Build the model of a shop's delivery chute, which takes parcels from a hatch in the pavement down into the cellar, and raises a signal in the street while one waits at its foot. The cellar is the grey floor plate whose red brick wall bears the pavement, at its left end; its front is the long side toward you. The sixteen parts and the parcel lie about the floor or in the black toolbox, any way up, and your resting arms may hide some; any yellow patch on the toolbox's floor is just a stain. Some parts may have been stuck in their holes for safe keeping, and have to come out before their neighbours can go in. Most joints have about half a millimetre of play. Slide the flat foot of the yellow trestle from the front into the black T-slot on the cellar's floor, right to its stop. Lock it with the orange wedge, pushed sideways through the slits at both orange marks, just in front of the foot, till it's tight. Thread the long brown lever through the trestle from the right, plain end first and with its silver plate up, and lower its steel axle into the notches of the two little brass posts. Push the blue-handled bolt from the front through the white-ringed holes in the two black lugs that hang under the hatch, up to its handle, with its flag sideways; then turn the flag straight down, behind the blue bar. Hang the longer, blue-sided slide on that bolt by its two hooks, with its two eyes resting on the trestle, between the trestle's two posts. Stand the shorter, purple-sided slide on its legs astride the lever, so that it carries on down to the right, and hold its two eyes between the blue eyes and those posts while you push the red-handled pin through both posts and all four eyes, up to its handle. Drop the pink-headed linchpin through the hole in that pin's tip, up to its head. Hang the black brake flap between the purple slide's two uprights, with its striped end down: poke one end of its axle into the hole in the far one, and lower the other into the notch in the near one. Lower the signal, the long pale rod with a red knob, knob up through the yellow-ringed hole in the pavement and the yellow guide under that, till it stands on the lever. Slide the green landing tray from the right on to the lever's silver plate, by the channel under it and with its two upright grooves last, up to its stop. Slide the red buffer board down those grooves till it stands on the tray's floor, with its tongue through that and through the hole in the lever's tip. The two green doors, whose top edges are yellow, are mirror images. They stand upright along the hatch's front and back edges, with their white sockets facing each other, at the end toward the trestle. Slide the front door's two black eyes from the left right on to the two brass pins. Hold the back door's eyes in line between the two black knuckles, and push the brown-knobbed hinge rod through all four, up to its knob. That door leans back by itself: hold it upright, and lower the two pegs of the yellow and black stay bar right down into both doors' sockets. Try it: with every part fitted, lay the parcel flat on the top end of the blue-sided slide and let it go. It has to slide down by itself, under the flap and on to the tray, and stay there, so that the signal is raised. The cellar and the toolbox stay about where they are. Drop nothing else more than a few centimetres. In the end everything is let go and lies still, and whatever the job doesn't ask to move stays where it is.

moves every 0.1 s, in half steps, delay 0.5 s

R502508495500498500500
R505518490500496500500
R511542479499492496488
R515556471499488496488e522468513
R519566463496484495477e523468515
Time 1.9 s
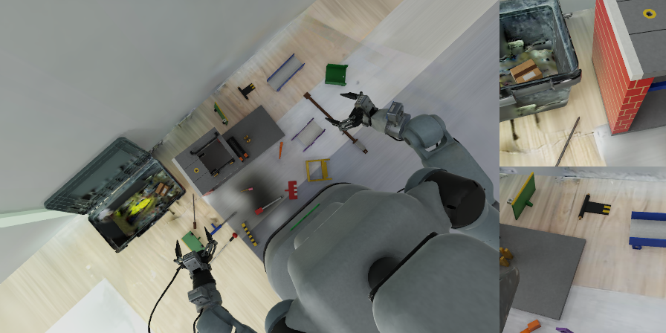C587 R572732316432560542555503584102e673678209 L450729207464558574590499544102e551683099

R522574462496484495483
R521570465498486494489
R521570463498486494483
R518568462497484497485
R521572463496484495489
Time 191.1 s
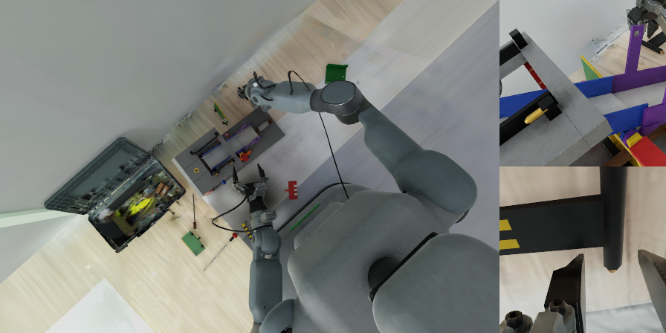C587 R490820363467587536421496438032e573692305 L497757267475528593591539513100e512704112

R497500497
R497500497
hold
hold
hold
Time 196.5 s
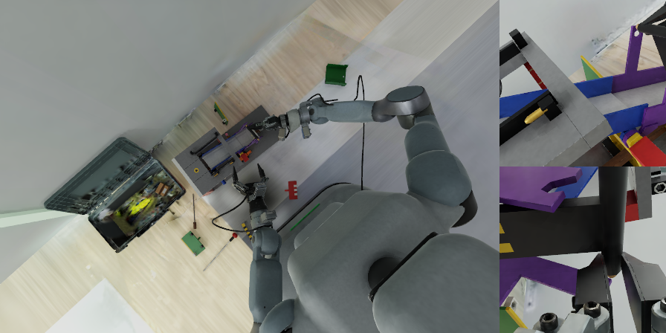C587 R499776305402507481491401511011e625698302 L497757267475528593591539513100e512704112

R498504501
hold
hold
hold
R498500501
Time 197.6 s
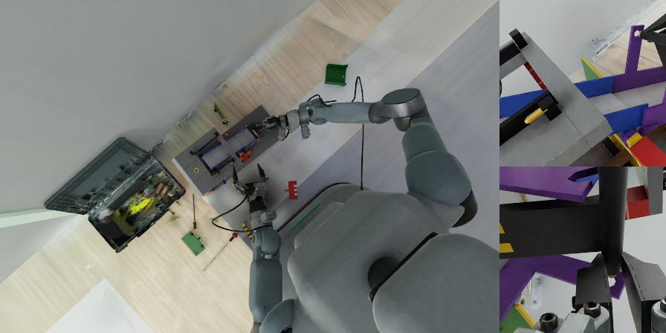C587 R499779305402507481490401512011e623699301 L497757267475528593591539513100e512704112

R495496508
R496496506
R496496506
R497496503
R497496503
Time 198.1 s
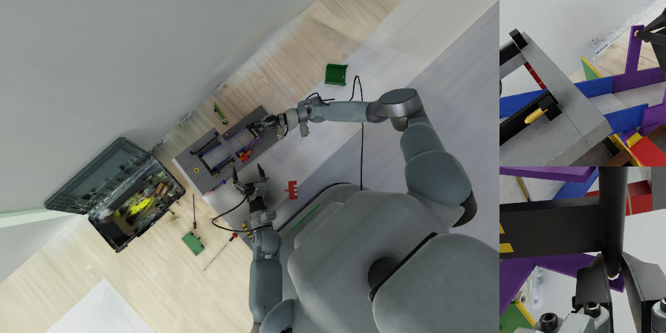C587 R498779307402508481490401511011e621700302 L497757267475528593591539513100e512704112

R497496503
R497496503
R497496503
R497496503
R497498503
R497498503
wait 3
R499498503501500502490
R499498503504500505490
R499500503510504509490
R499504503514506510490
R502508499512506509490
R504506499508504505490
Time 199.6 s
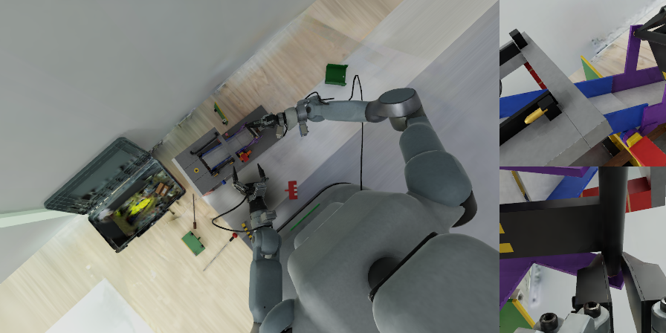C587 R497779308402507481491401511011e620700301 L497757267475528593591539513100e512704112

R505506496505502502490
R505504496503500503490
R503504497
R503506497
R503504497
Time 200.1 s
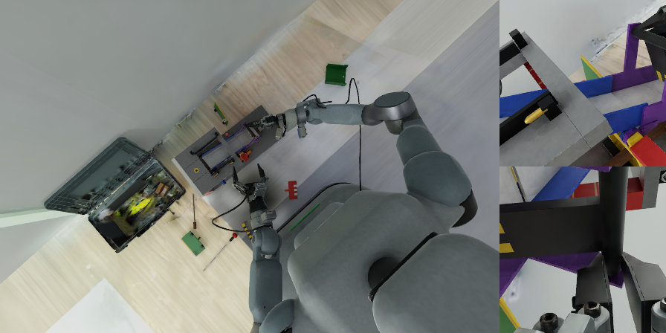C587 R496779308401501484499400502011e618703299 L497757267475528593591539513100e512704112

R503504497
R503504497
R503504497
R503504497
R503504497
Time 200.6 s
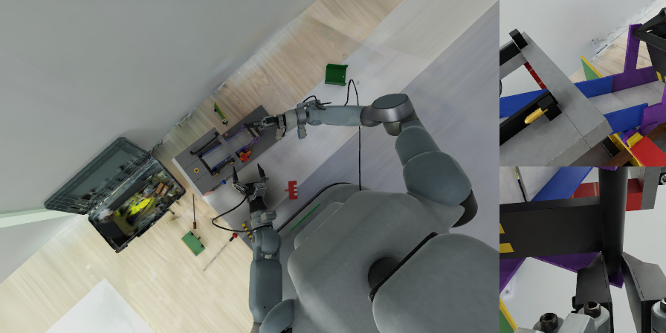C587 R497779308401500484500400500011e617704299 L497757267475528593591539513100e512704112

R503502497
hold
hold
hold
R501500497502500499522
R501500497502500499522
R499502498500500500519
R500504500499500498506
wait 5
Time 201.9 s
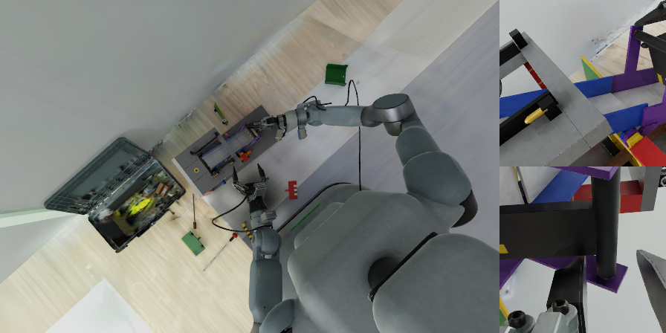C587 R497779307401500484500400500031e618703299 L497757267475528593591539513100e512704112

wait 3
R509498501 L498502494501500497495
R518498504 L497504491502498495495
R539502507 L490510478500494489477
R551502507 L485512469500490483480
R555504506 L479512459502486476463
R548502504 L475514454505484473474
R525502499 L473516450504484471469
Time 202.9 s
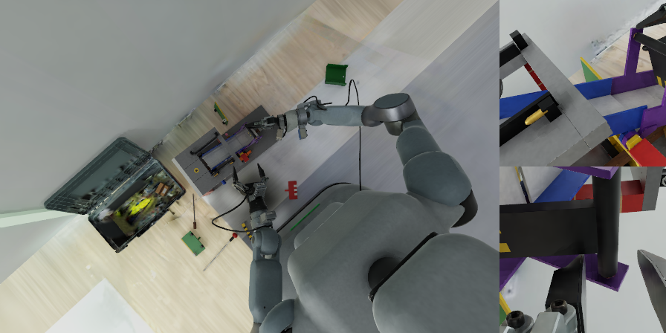C587 R498779308401501484499400500031e619703299 L496756267475527593592537514097e512703111

R508502497 L471518449504484469482
R501500496 L472514453501484468486
R499500496 L474512458500486466494e515476477
L477508466500488466500e512478481
L474510469500486466500
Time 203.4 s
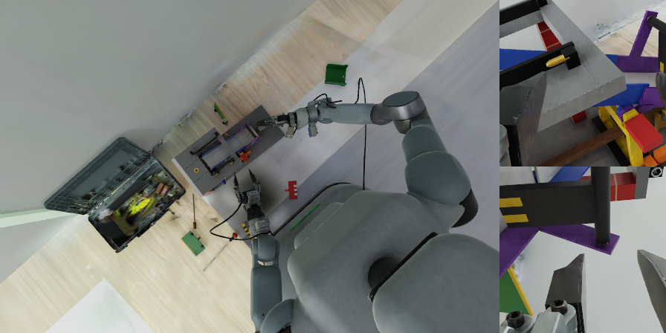C587 R509779310401501485499400500031e624701300 L491760257470531590595515526051e514699106

L475508473499488467500
L478508474499490467500
L476504475500490466500
L478506474499490468500
L484502485498496482500
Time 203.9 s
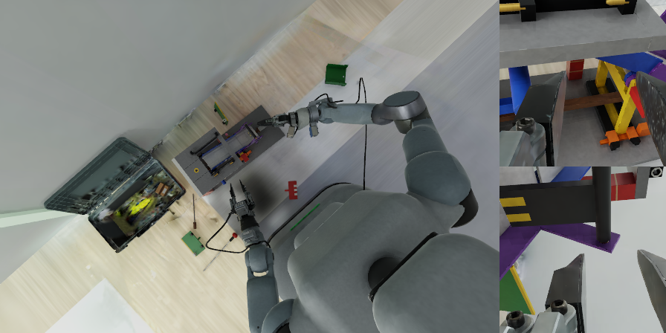C587 R509779310401501485499400500031e624701300 L485764247470540587591484539037e516693101

L487502488498496484500
L489502487500494481500
L488504485500496483500
L492502490500498489500
L490504491498496490500
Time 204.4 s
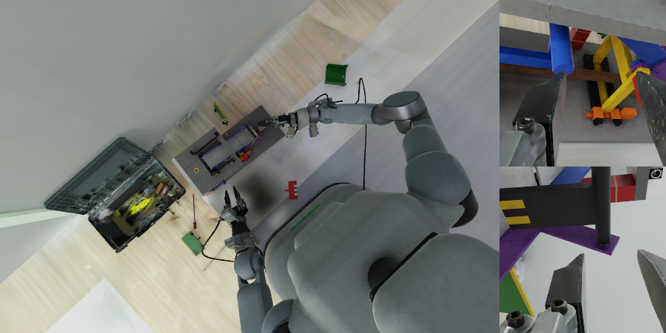C587 R509779310401501484499400500031e624701300 L481766241475548584579460546037e515689098

L492506490500496487500
L490502489500496487500
L492504490498498494500
L495502493499500496500
L498502494500498494500
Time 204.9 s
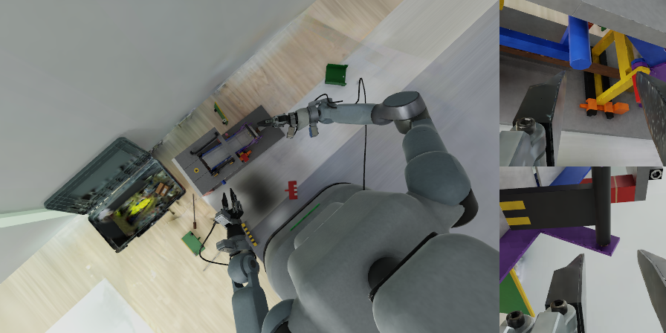C587 R509779310401501484499400500031e624701300 L479767239479552583571450549037e514687097

L497502497
hold
hold
hold
L499506504497500503500
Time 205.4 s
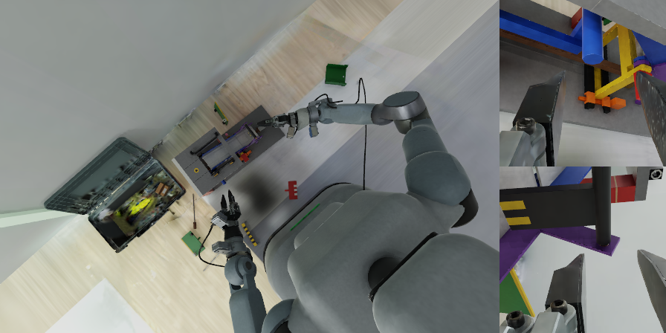C587 R509779310401501484499400500031e624701300 L477767237481553583566444551037e514687097

L497508510494500506500
L496514525490502512500
L495518538485502518500
L496516542490500514500
L498512537496500508500
L494516525496500506500
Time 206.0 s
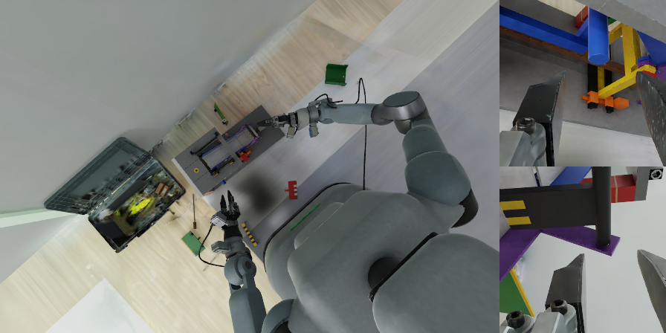C587 R509779310401501484499400500031e624701300 L477768238480555581566447553037e514689098

L495514517
L497510514
L496510512
L496508512
L497508510
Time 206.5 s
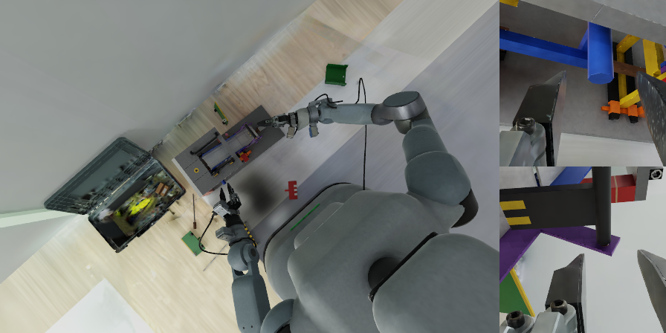C587 R509779310401501484499400500031e624701300 L475773246474559576572459556037e514697104

L496508508
L496508508
L496508508
L499504504
hold
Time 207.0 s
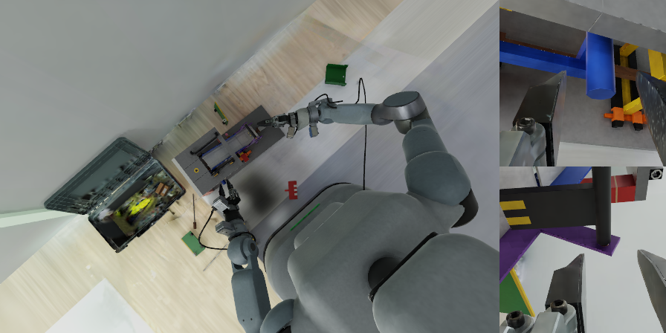C587 R509779310401501484499400500031e624701300 L474775249474559576572459556037e513700107

hold
hold
L501500502500500500463
L501500502500500500463
L500500500500500500475
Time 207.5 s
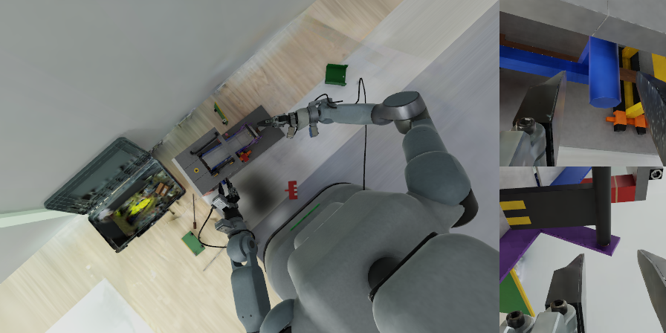C587 R509779310401501484499400500031e624701300 L474776250473559576572460557037e513701109

L500500500500500500486
L500500500500500500486
L500500500500500500486
hold
hold
hold
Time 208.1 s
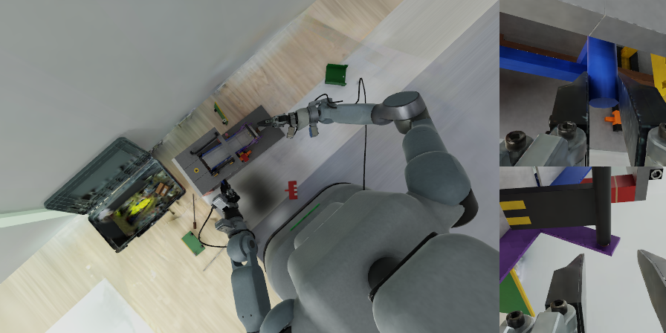C587 R509779310401501484499400500031e624701300 L474776250473559576572459557015e513702109

hold
L500500500496500506490
L498500501493500511490
L498500501488500515490
L498500501483500519490
L498500501487500517490
L501500502491500512490
L501500502496500506490
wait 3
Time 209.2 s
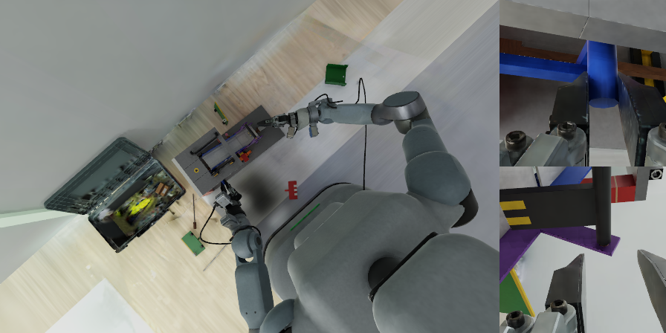C587 R509779310401501484499400500031e624701300 L473776250465563570576476560015e514703111

L499500503500500500522
L501500502500500500522
L500500500500500500519
L499500498500500500505
hold
hold
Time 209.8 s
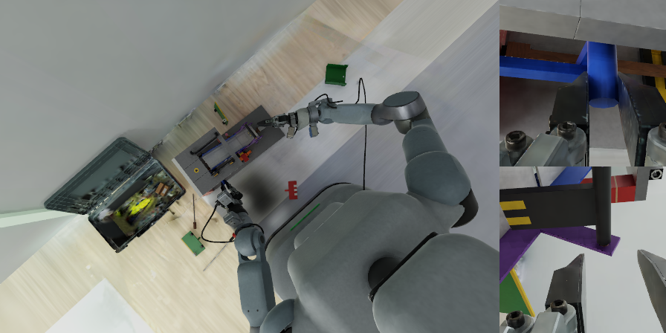C587 R509779310401501484499400500031e624701300 L473776250464563568577479560017e514704112

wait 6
L503498497
L504494494
L509486484
L512478474
L519474463492502501500
L522472456488504502500
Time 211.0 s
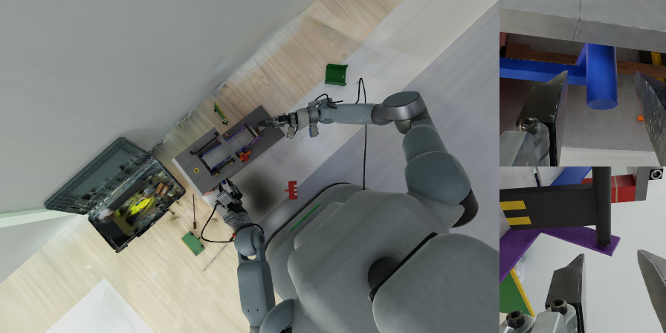C587 R509779310401501484499400500031e624701300 L473776250464563569577479560035e514703111

L523472458482508504500
L522480454476510504500
L518484462472512506500
L517492464469514507500
L516494469467514508500
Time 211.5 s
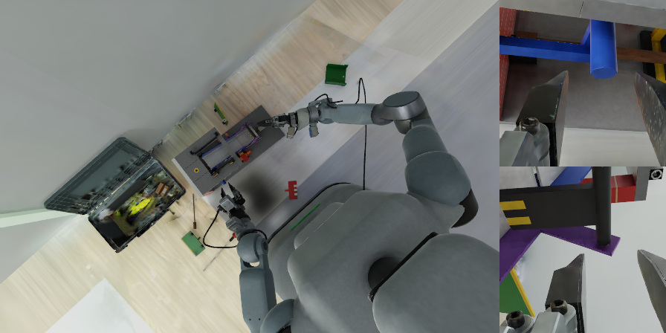C587 R509779310401501484499400500031e624701300 L477771243464566566578482560035e514699106

L514494469467514508500e442508521
L516494473469514507500e367490537
L513494472467516510500
L514496474467518510500
L516496473467518508500e366484587
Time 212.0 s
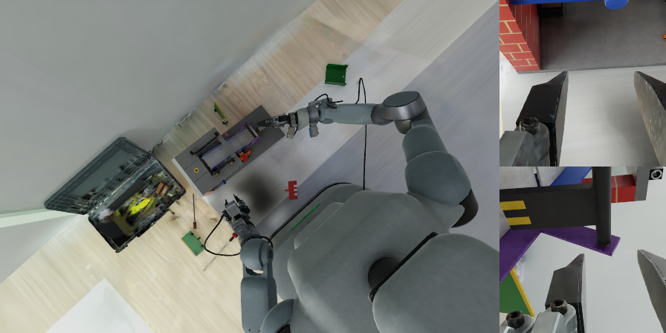C587 R509779310401501484499400500031e624701300 L481770231466580549585503553035e506695105

L509498471467520510500e383480587
L506500475471522508500
L504512469474526503500
L496520465477528502500e417444560
L488528460478530499500
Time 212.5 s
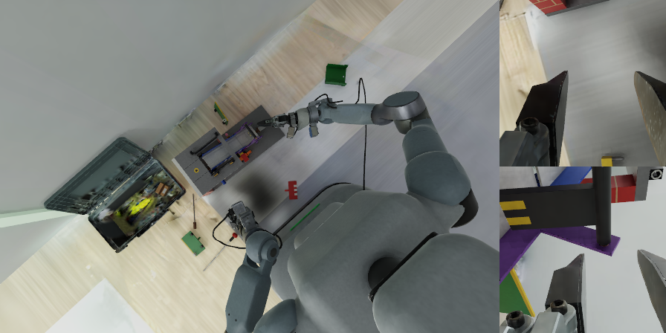C587 R509779310401501484499400500031e624701300 L486770220467591525589522540035e480692117

L487534458482532496500
L482536456483534495500
L480538452483536493500
L480540450483536493500
L475540449483534495500
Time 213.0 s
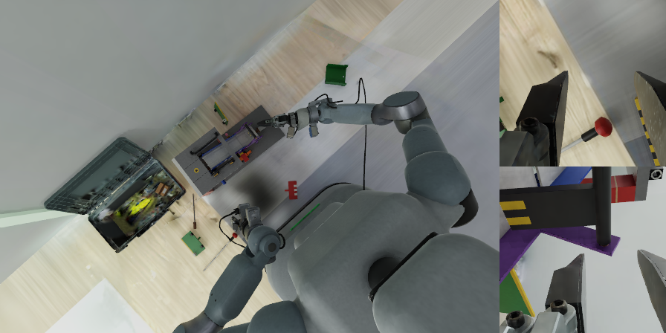C587 R509779310401501484499400500031e624701300 L488774212470595512595529513035e457681134

L478540451483534493500
L479540452485536493500e473448561
L476540451485536493500
L478538451483532493500
L482524468489518498500e489480551
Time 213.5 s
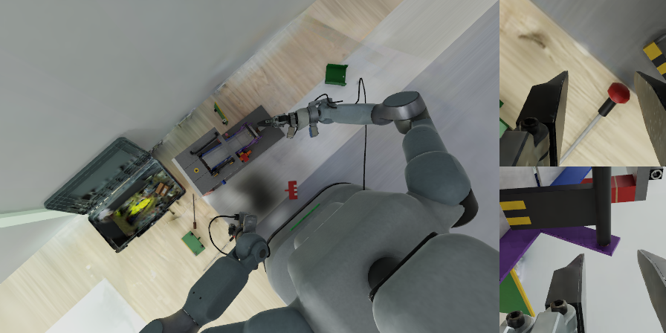C587 R509779310401501484499400500031e624701300 L486784200480598506596520480035e444663145

L485520476491516499500e488482562
L487522477492520496500
L484522474492520496500
L487516481494512500500e495486557
L489512487496510499500e497486569
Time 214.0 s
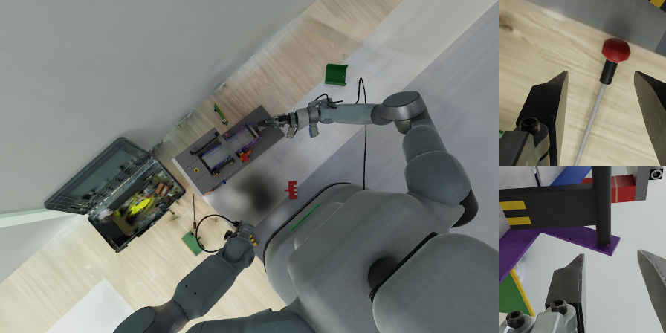C587 R509779310401501484499400500031e624701300 L484793190489599498588509453035e439653157

L490510489496512499500
L486510486496510499500
L492508490497508499500e503492554
L491508493498506501500e505490566
L488508491496508501500
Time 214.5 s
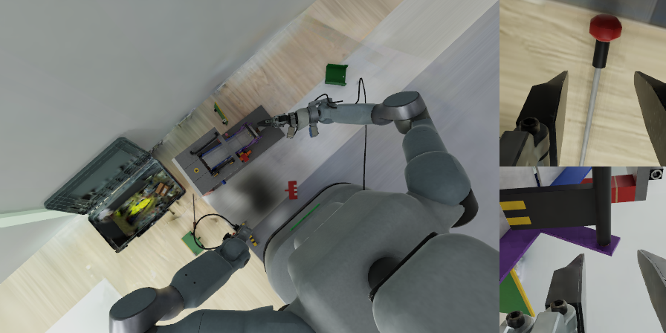C587 R509779310401501484499400500031e624701300 L483798186492600494581503442035e438650170

L490508489496508499500
L492504495498506501500e507494542
L494502500e505494538
L494500500
L496500499
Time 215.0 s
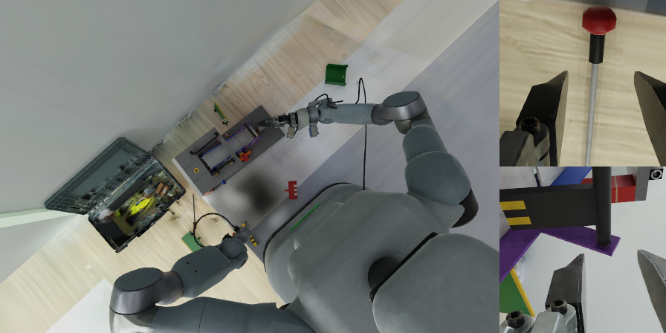C587 R509779310401501484499400500031e624701300 L482800183493599492577500436035e438649182

L496500501
L496500501
L496500501
L496500501
hold
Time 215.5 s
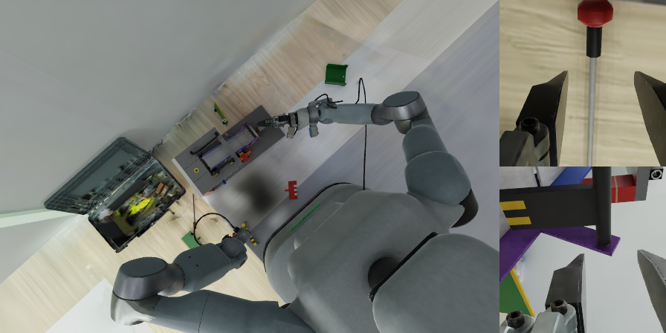C587 R509779310401501484499400500031e624701300 L482800182493599491576499435035e439649187

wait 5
L498510501
L497520499
L498542494
L499554492e516548533
L499542492e515536535
L497534492499502503500
L497534491
L500534494
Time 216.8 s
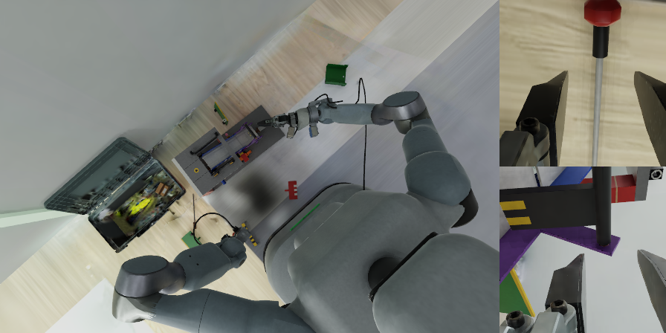C587 R509779310401501484499400500031e624701300 L480804182492599491575500434035e440651189

L499528496
L501522497
L503518497
L504514499
L504514499
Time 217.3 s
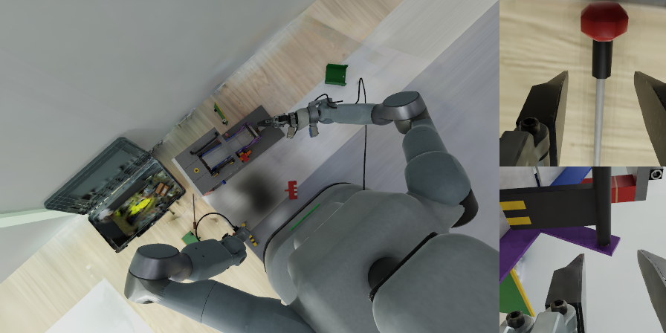C587 R509779310401501484499400500031e624701300 L479814181491599491575501434035e442659193

L504514499
L503512497e506510511
L503510497e506508511
L501506496
L501504496
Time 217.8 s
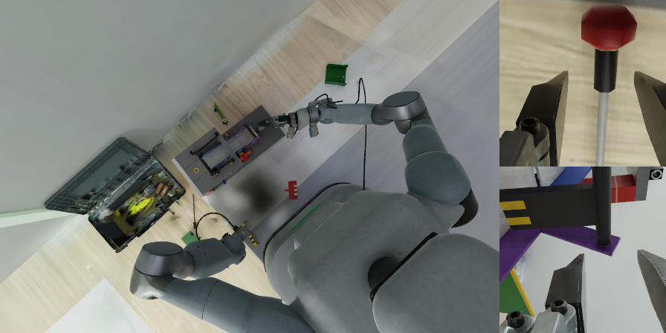C587 R509779310401501484499400500031e624701300 L479818180491599491575501434035e443663194

L503502497
L505500496
L505500496
L505500496
L505500496
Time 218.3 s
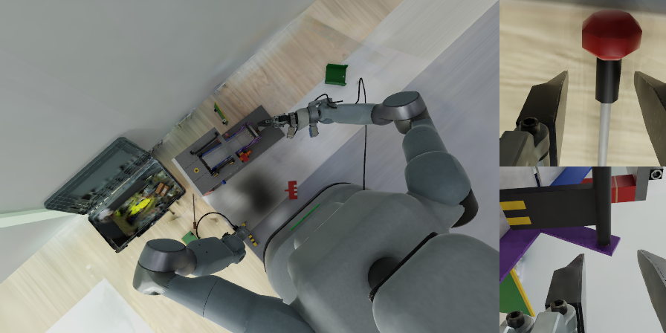C587 R509779310401501484499400500031e624701300 L479820180491599491575501434035e444665195

L503500497
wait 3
L502500499497500499465
L502500499498500501465
L497500503501500502476
L499500503500500500490
L500500500500500500490
L500500500500500500490
